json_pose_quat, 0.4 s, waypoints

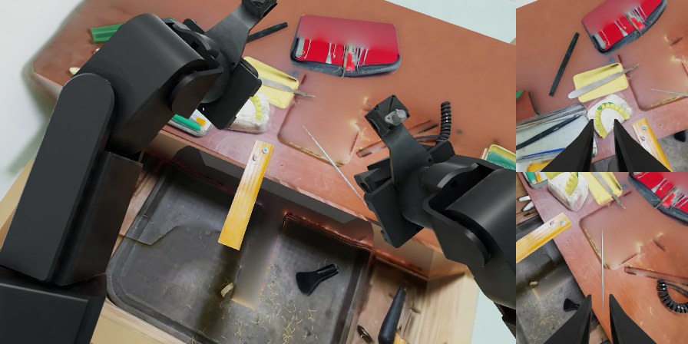R 481 -69 79, 44 32 -84, 58 -81 0, 17. L 598 88 98, 40 -34 -85, -69 -72 -4, 20. Camera 357 66 525, 28 -1 -96, 0 -100 1
{"right": {"position": [0.481, -0.069, 0.079], "rotation": [0.087, -0.914, -0.293, -0.266], "gripper": 0.017}, "left": {"position": [0.598, 0.088, 0.098], "rotation": [0.083, 0.890, -0.366, 0.260], "gripper": 0.020}}

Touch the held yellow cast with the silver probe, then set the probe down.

{"right": {"position": [0.480, -0.070, 0.078], "rotation": [0.087, -0.914, -0.294, -0.266], "gripper": 0.018}, "left": {"position": [0.605, 0.092, 0.110], "rotation": [0.083, 0.887, -0.365, 0.269]}}
